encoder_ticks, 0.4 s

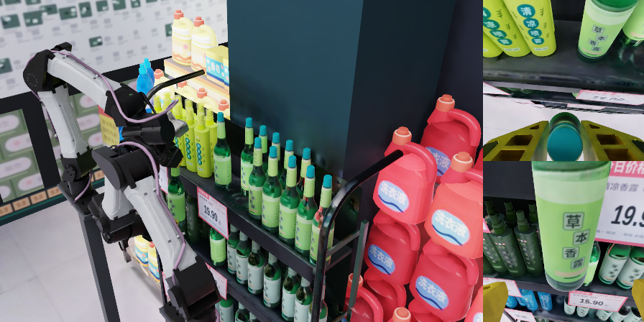R joints 91 136 66 8 69 59, 148 103 -33, 93 18 -31, 20 -98 4, 94. L joints -64 79 55 -52 -39 -67, 210 113 132, 65 10 -76, 14 -99 0, 23. Camera -324 -866 796, 53 67 -52, 78 -62 -1
3080,3600,2799,2137,2836,2716,94,1317,2947,2678,1458,1609,1282,23

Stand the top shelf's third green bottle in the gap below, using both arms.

3085,3593,2806,2136,2859,2717,94,1316,2954,2668,1466,1577,1270,0
